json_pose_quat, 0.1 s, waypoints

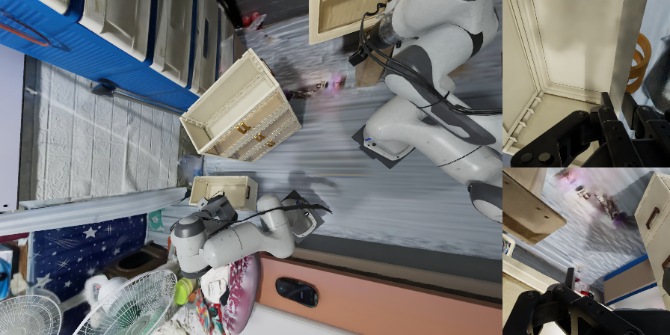R 241 -357 683, 46 -1 -89, -1 100 -1, 88. L 365 706 274, 29 32 -90, -73 68 0, 17. Camera 5 21 1372, 30 25 -92, -63 -67 -39
{"right": {"position": [0.241, -0.357, 0.683], "rotation": [0.238, -0.006, 0.971, -0.005], "gripper": 0.088}, "left": {"position": [0.365, 0.706, 0.274], "rotation": [0.204, -0.390, 0.893, 0.090], "gripper": 0.017}}

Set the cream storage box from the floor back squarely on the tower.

{"left": {"position": [0.379, 0.692, 0.279], "rotation": [0.207, -0.391, 0.892, 0.089], "gripper": 0.000}}
